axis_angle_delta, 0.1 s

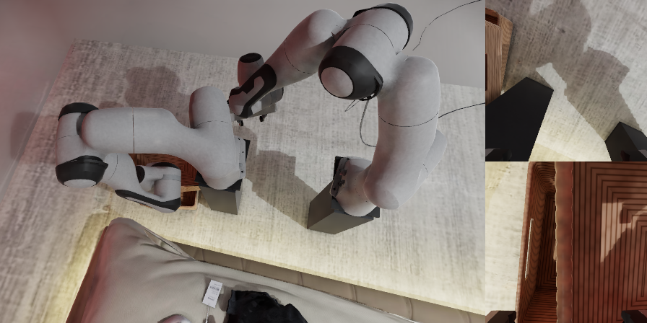R 54 -508 245, -12 9 -99, -96 -28 9, 69. L -224 -176 488, 27 9 -96, -44 90 -3, 71. Camera 319 -104 1493, -34 -7 -94, -20 98 0

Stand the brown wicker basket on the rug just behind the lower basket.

right position: 0.2 0.0 0.1; rotation: 0.09 -0.90 -0.42 0.2; gripper: 7.0
left position: -1.0 -3.7 -2.0; rotation: 0.15 -0.72 -0.68 4.1; gripper: 6.6
